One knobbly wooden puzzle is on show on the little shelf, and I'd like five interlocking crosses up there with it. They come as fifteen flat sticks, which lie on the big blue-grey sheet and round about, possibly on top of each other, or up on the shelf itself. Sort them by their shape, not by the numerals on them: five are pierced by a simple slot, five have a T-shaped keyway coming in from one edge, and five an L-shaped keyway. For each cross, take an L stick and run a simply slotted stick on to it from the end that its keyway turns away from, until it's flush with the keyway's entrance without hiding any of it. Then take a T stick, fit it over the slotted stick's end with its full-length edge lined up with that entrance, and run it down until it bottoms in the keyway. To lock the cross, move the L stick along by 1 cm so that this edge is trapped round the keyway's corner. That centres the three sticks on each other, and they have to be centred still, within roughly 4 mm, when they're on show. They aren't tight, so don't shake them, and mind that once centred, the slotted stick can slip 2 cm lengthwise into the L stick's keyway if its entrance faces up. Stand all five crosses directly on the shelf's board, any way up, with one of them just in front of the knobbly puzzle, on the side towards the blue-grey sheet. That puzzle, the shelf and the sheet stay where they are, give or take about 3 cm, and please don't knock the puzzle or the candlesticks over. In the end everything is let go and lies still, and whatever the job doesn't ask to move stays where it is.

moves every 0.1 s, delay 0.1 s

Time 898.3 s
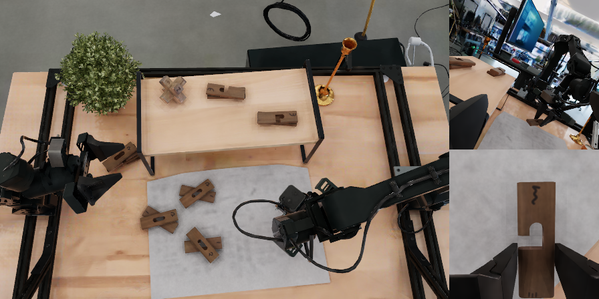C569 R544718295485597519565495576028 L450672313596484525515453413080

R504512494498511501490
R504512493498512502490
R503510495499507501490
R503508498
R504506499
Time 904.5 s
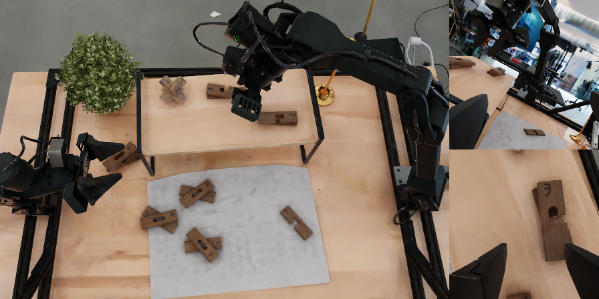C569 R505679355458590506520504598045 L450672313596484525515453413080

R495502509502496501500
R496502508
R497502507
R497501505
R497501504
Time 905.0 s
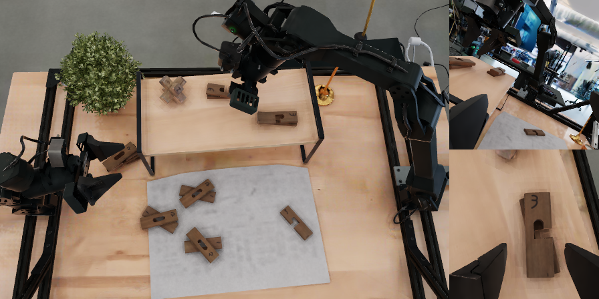C569 R503680360456590505515502599045 L450672313596484525515453413080

R498501504501499500500
R498501504
R498501504
R499500503
hold
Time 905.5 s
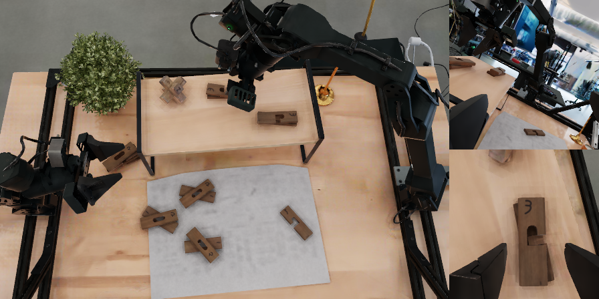C569 R502681362456590506514501599045 L450672313596484525515453413080

hold
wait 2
R502505499500499500500
R504510498
R505512497501498500500
R504509498
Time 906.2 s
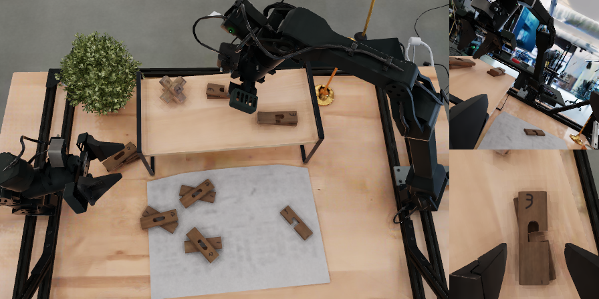C569 R503684361456590505513501599045 L450672313596484525515453413080

R502506499
R501505500
R500505500
R500505500
R500505500
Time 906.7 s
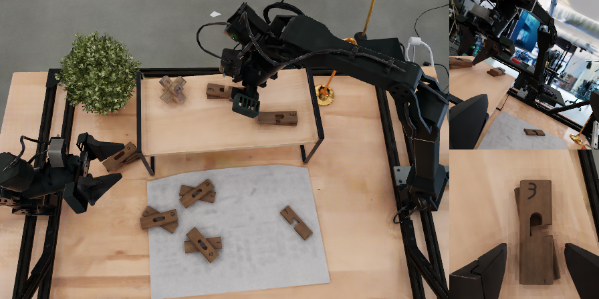C569 R504687361456590505512500599045 L450672313596484525515453413080

R500506500
R500504500
R500501500500500500460
R500500500500500500460
R500500500500500500468
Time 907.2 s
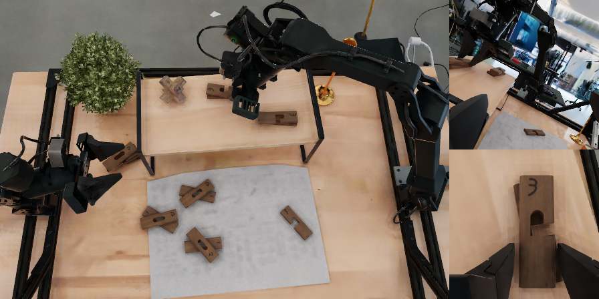C569 R504689361456590505512500599030 L450672313596484525515453413080

R500500500500500500473
R500500501500500500473
R500500500500500500473
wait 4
R500492500
R500484500
R501484486501498501490
R503490471503495502490
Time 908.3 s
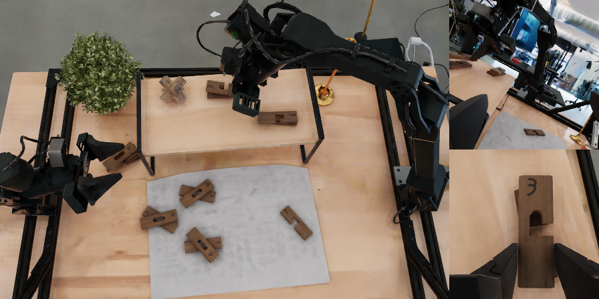C569 R504685360456590505512500599028 L450672313596484525515453413080

R503496475502495502490
R503497475503495501490
R505497471505495500490
R505497464506493500490
R506500465505495500490
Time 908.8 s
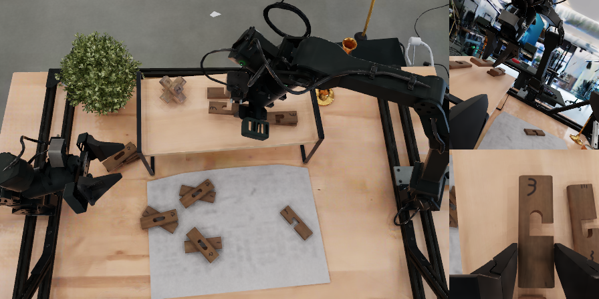C569 R506683345453588506501494600028 L450672313596484525515453413080

R507503465504497499490
R506504465504497499490
R507506466500504500490
R507509467497511501490
R506508473496512501490
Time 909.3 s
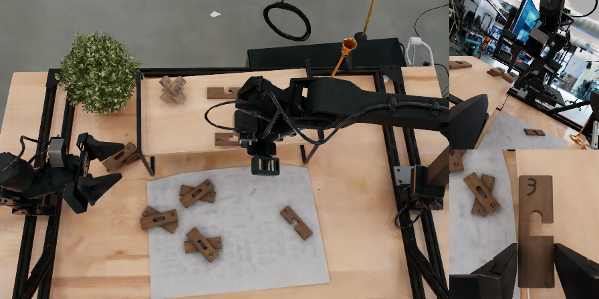C569 R510684328454588509500490599028 L450672313596484525515453413080

R507510473495512500490
R508513472495513500490
R506512477496511500490
R506513478497512499490
R508517475496514499490
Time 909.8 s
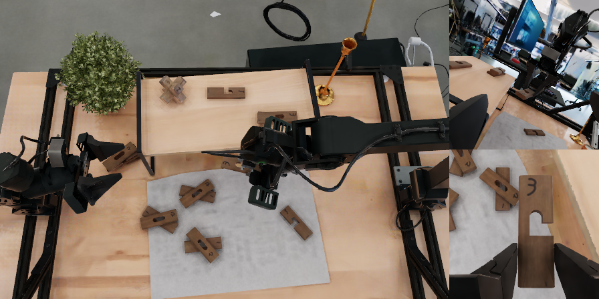C569 R514690315456589513521496598028 L450672313596484525515453413080

R507516478497512499490
R507517481498512499490
R508521479498513499490
R507519481498512499490
R507520483499512499490
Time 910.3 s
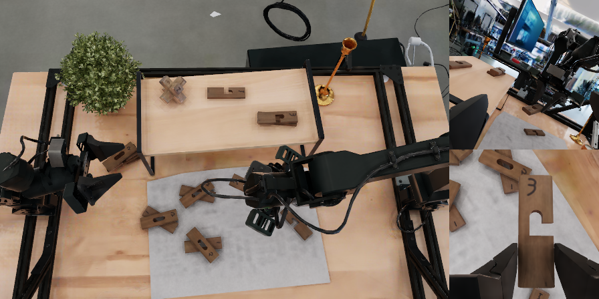C569 R519699304462590518543500590028 L450672313596484525515453413080

R508524482500514498490
R508522484500512498490
R507523486500512500490
R509527486501513501490
R508524486501512501490
